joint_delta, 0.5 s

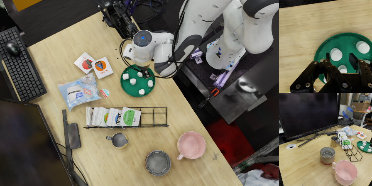R joints -11 8 -14 -151 9 158 -19, 384 -186 53, 0 1 -100, 27 96 1, 51. Camera 653 136 1168, -16 -21 -96, -79 62 0

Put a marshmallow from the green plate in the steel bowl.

R496556514516532542478501
